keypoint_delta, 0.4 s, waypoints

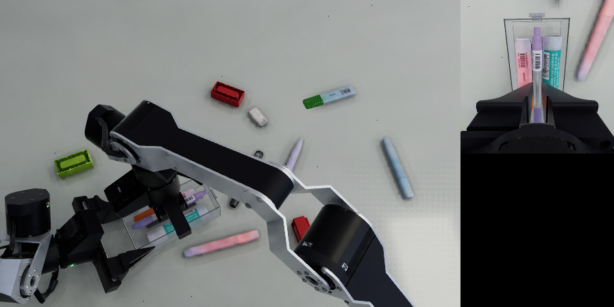R -105 664 266, 0 100 0, 48 0 -88, 10. L -156 695 237, 75 52 41, -47 -1 88, 72. Camera 719, 0 87 49, 100 0 0

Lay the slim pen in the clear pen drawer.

R498521500508501491499501508 L501501499506500491496499506
